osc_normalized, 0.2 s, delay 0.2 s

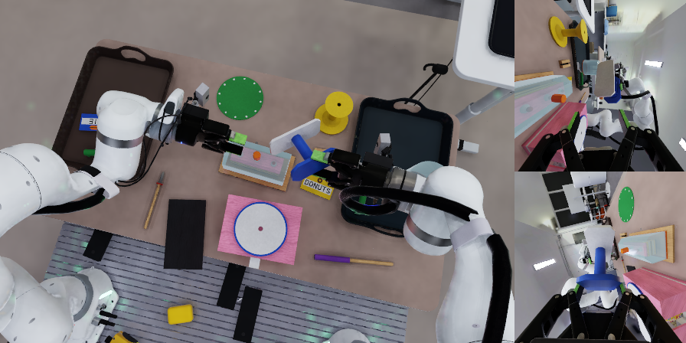R 459 -158 237, 14 97 -21, -26 -17 -95, 71. L 471 19 209, -5 -99 -14, 6 -14 99, 82. Camera 232 -73 1048, 21 5 -98, 22 -98 0

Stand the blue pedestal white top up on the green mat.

[-0.023, 0.027, 0.004, 0.017, -0.037, 0.027, 0.29, 0.016, -0.022, 0.025, -0.052, -0.008, -0.011, -0.86]
